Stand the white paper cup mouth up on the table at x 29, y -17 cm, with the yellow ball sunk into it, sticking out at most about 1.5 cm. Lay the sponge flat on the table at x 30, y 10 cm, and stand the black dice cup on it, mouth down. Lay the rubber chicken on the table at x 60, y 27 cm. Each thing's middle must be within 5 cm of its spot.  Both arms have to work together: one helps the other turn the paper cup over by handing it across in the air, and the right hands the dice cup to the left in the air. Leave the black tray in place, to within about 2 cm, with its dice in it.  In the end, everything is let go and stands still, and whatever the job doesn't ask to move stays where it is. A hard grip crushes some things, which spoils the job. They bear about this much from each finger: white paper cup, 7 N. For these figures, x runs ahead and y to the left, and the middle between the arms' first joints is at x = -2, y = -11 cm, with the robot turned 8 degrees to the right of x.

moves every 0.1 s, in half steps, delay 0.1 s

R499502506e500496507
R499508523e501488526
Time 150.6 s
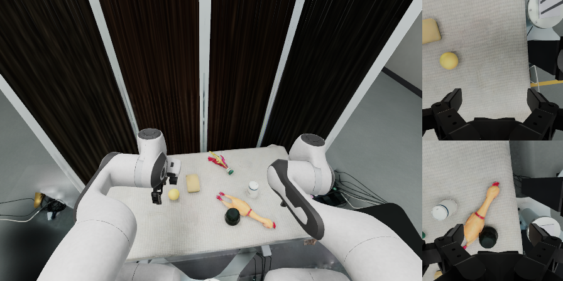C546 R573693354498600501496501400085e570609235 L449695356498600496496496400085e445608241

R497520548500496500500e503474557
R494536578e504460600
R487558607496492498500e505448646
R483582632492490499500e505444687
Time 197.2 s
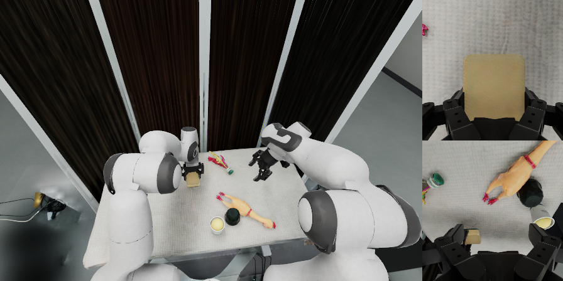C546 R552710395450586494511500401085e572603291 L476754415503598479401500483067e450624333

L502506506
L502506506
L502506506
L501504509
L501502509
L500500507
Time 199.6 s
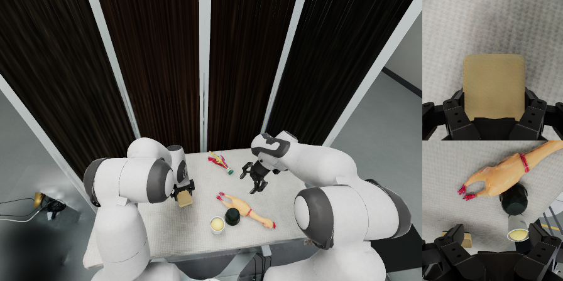C546 R544722383453586479543502410085e571604295 L465759386509597479408500461067e447613318

R486560480497466495500 L449488387504476502500
R486560480498466497500 L449488389503476505500
R488560479498466497500 L450488388503478505500
R488560479499464496500 L450488388505478504500
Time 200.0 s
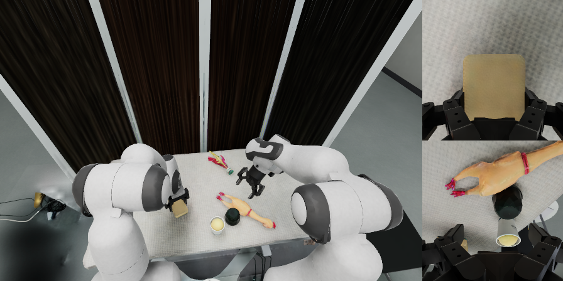C546 R541729379457586473556502417085e570605298 L459760372511597480413500451067e446609311

R488560479498466494500 L451488390504476502500
R488560479498464494500 L451490393504476502500
R486558480497466495500 L454492400504480502500
R488554484498470497500 L458494412505484504500
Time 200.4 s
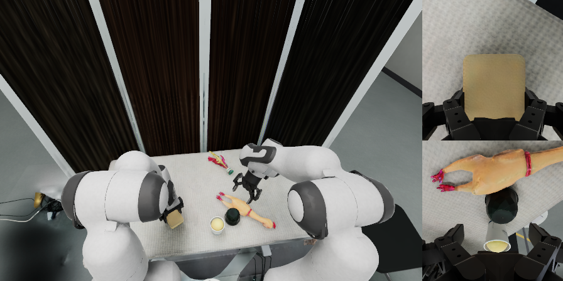C546 R538735375462586467569502427085e569606302 L454761359513597481420499440067e446606303

R492546489498474497500 L465494427505488504500
R497540492498478497500 L475502447506492501500
R499536496498480497500 L481508462506496501500
R500532497498482497500 L483514473
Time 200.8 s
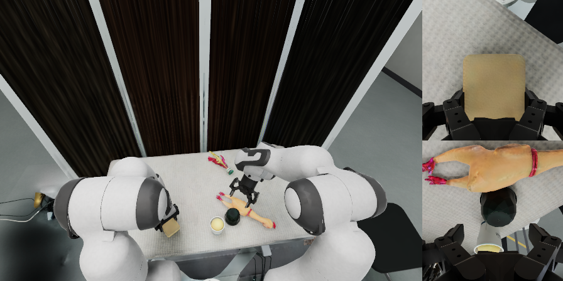C546 R536740371466586462576502435085e569607305 L450762350514597482425499434067e446604299

R500530500499484496500 L487516478
R500528500499486496500 L488520479
R498528501499488496500 L489522481
R500528500498488497500 L489526481
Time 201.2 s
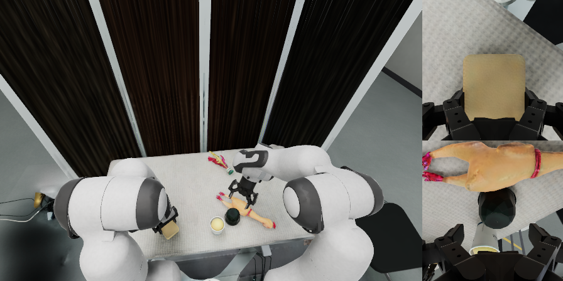C546 R536742370468586461579502439085e568608306 L449763348514598484425500433067e446604299

R500528500498488497500 L490528483
R501526502498488497500 L491524484
R503522505498490497500 L492518486
R503520505498492497500 L494510487
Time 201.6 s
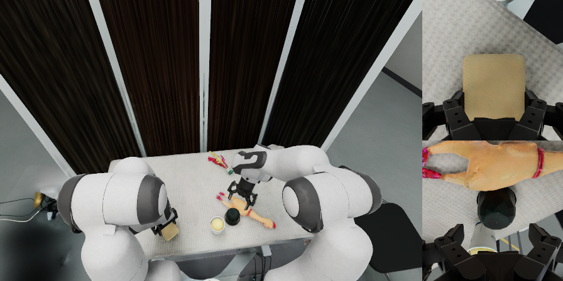C546 R535743369469586460581502442085e568608306 L449766347514598484425500433067e445605302

R503518508498494497500 L493506490
R503516508498494497500 L494504492
R501516509 L494504492
R501510512 L496504491
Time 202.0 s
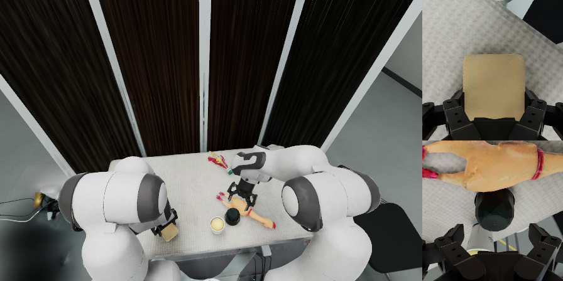C546 R535744369471587459583501444085e568609307 L449767347514598484425500434067e445605303

R501504512 L497502492
R501500512 L497502495
R502496506
R503494500
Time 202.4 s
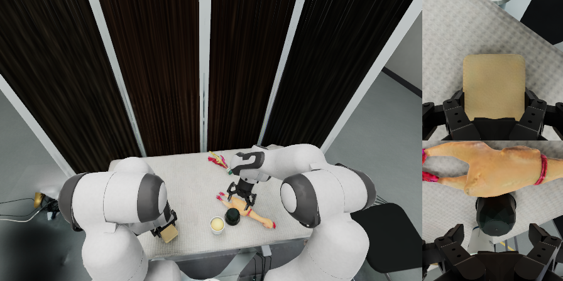C546 R535746370472587458583500445085e568610310 L448767346514598484425500434067e445605303

R501494494
R500494493
R500494493
R500496493
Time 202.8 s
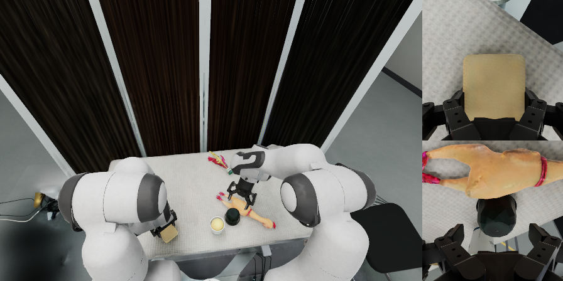C546 R535746371472586458583501445085e568610310 L448767346514598484425500434067e445605303

R501496494
R500496497
R500496497
R500496497
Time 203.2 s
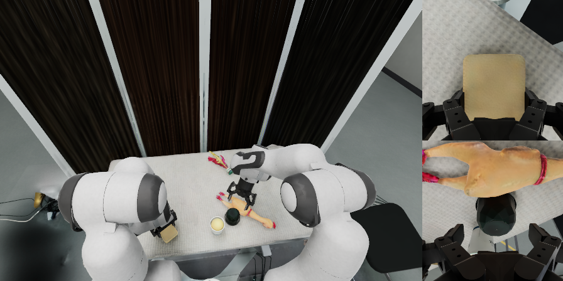C546 R535746370472586458583500444085e568610310 L448767346514598484425500434067e445605303

R502496499
R495512489 L501500502500500500518
R489530478 L501498502500500500518
R485544472 L501498502500500500517
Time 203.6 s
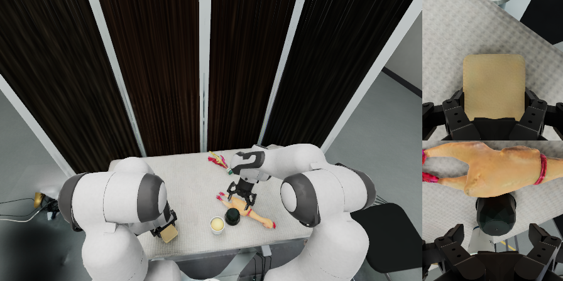C546 R535746370472586458583500444085e568610310 L448767346514598484425500434074e445605303

R484556470 L501498502500500500506
R482560474
R481558479
R480554485 L501468502
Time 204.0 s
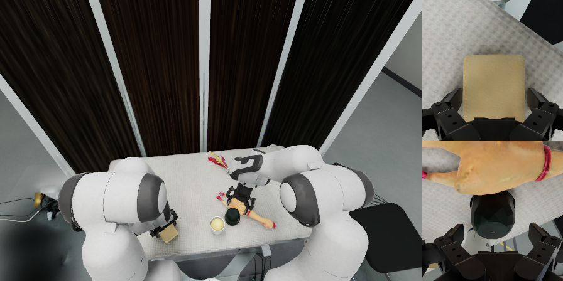C546 R534751366473586457584499445085e568611311 L448767346514598484425500434085e445605303

R480548489 L501444502
R481544491 L503426500
R484534494502504503500 L499430498
R485528496502506503500 L497428495
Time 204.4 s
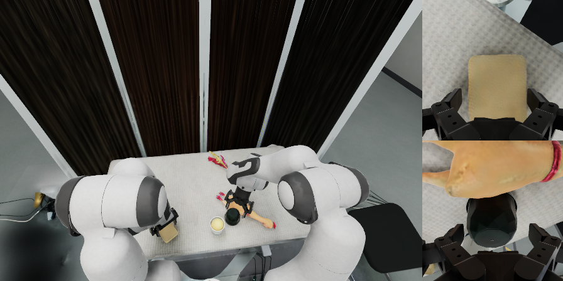C546 R533755364474586457584498446085e567612313 L449764347515598484424501435085e446604299

R487522499502506503500 L492434489
R486520500502506503500 L490442483
R486520500502506503500 L491450480
R486520500502506503500 L491456480
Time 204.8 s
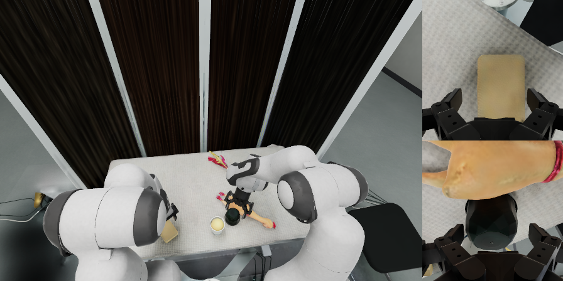C546 R533756363474586457584498446085e567612314 L449756349515598485424502435085e447602289

R489518498 L491460480
R493514497 L491464480
R500508500 L491464480
R501502502 L491466480498498504500
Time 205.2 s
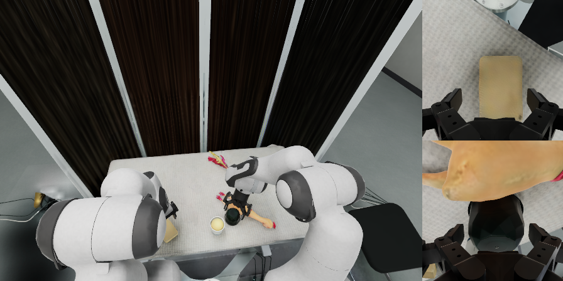C546 R531759363472586458582499443085e567613315 L449752349515598485424502435085e448601284

R504498502 L491470480498498504500
R502498503 L491476480498496504500
R502496503 L489480478496496505500
L489484478496496505500
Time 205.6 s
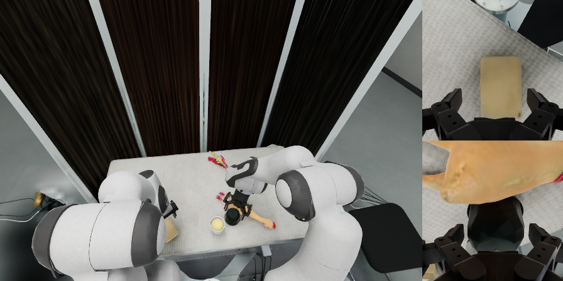C546 R531759363472586458582499443085e567613315 L449750349516598485424502436085e448601281

L489486478496496505500
L491486480499498506500
L491486484
L495488489
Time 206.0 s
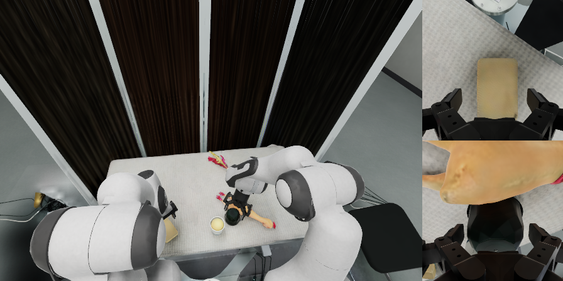C546 R531759363472586458583500444085e567613315 L448750347514598484424501435085e448601279

L498492494
hold
hold
L502504503
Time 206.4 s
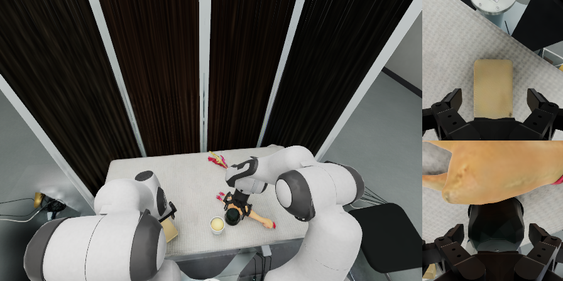C546 R531759363472587459583500444085e567613315 L448748346513598485424500435085e449601275

L502506503
L502506503
L502506503
L502506503
L502506503
L502506503
L502506503
R500500497500500500460 L512502514494492492500
R500500497500500500460 L519500523492484486500
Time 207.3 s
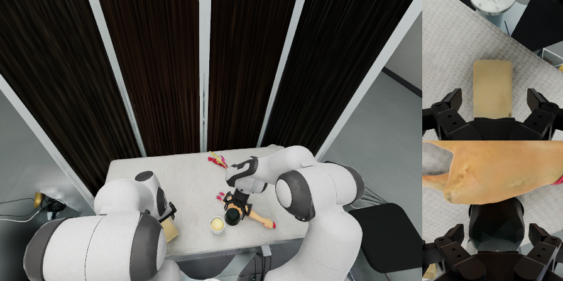C546 R531759364472587459583500444084e567613315 L448748345513598485424500435085e449601275

R500500497500500500460 L530494535490474475500
R500502497500500500467 L538492544489468471500
R499504496500498500468 L542492546489466466500
R499504496500500500468 L544492548489468466500
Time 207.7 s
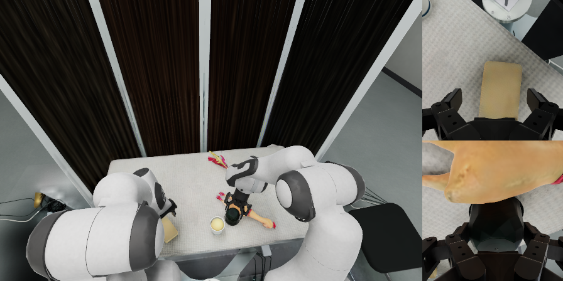C546 R531758364472587459583500444068e567613315 L451747349524596483433503426085e447601280

R501484494 L544492548487468465500
R503466493 L543490550490468465500
R502438496500510500490 L543490550492468464500
R502414499502520499490 L541488552492470464500
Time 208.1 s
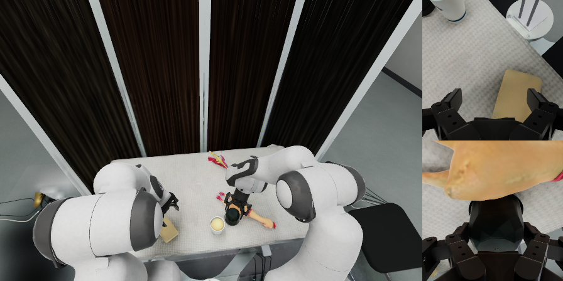C546 R531757363471586458583500444068e567612313 L456746354540590482448506415085e445602287

R501398502502532499490 L539488548493472466500
R500390500502538496490 L536488548494474467500
R502402496501538494490 L532490541498478472500
R482418503501542494490 L533488543496476471500
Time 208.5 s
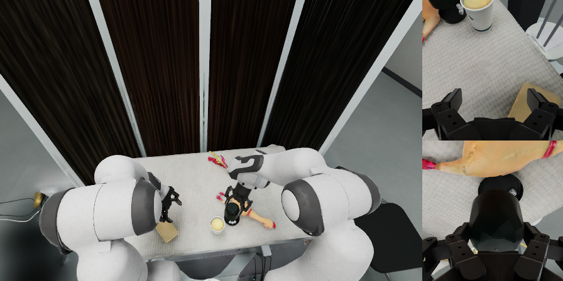C546 R529744365465586462575502434068e567607304 L461745359555582484463507407085e444603294

R464434508499548496490 L535486546497474468500
R440460516499550496490 L535482549497472468500
R422482521498548494490 L532484548497472468500
R425498522498540494490 L524484544498476472500
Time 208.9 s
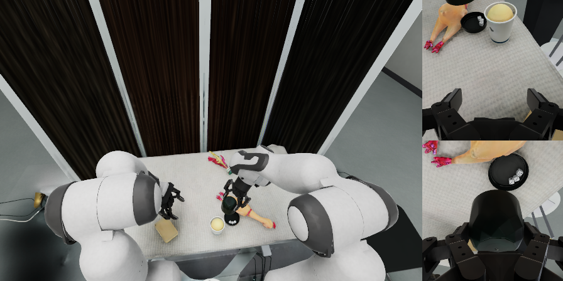C546 R523733367457586471559502419068e566604294 L466744364566574488476506403085e443604299

R420506525498540494490 L523484543499476474500
R418510529499540496490 L524484544499476474500
R423512533499538496490 L523482543499476474500
R421516534499538496490 L524482544499476474500
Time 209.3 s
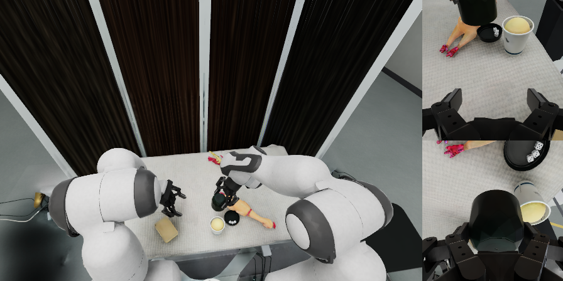C546 R510731370453586479543502410068e564604293 L470744368574567493488504401085e441606303

R422518535497538495490 L523482543500476476500
R426518538498536497490 L520482542501478477500
R437516535496530498490 L517482537501480480500
R444514535497524500490 L514482534502482482500
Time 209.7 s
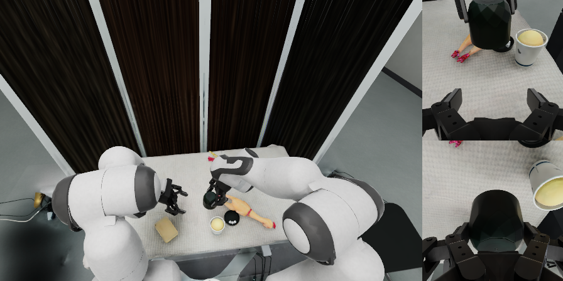C546 R500731372452587487528501404068e562604293 L473743371580560499498501400085e441607306

R451514535497522500490 L511482534501484484500
R458512534497520500490 L509482530502486486500
R460512531497518500490 L509482530502486486500
R464512528497516500490 L508482529504488488500
